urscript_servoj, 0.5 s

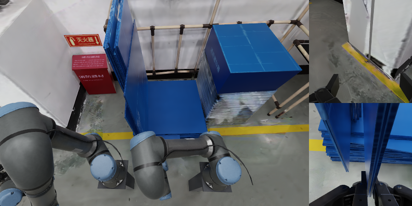R joints 14 -152 -127 -5 50 102, 204 118 409, 66 -3 -75, 7 -99 10, 9. L joints 39 -102 -142 -4 34 65, 16 843 780, 52 68 -52, 79 -61 -1, 88. Camera -136 37 1665, 54 3 -84, 3 -100 -2
servoj([0.2493, -2.6532, -2.2158, -0.0859, 0.8766, 1.7834]) # right
rq_move(229) # right
servoj([0.6818, -1.7857, -2.4787, -0.0753, 0.5929, 1.1289]) # left
rq_move(0) # left

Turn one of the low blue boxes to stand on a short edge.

servoj([0.3122, -2.2897, -2.3050, -0.3715, 0.9997, 1.8397]) # right
rq_move(254) # right
